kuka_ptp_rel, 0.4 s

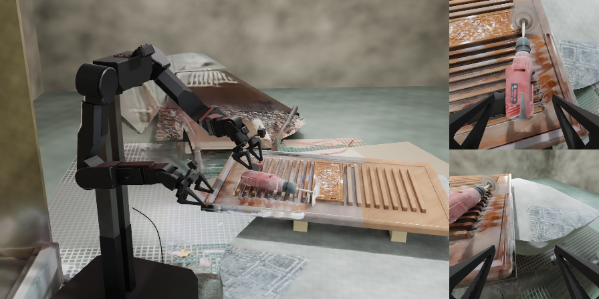R joints 5 5 -1 -104 -5 -1 33, 439 -223 957, 92 1 -40, 0 -100 -1, 99. L joints 48 -2 -59 78 28 51 -73, 557 -12 1026, 57 -6 -82, -9 -100 2, 99. Camera 1055 -1650 1703, -33 88 -34, 93 35 0

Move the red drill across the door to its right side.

L: PTP_REL {A1 -0.10, A2 -0.95, A3 -0.92, A4 2.86, A5 -0.92, A6 1.74, A7 -0.05}
L: GRIP(100.0)
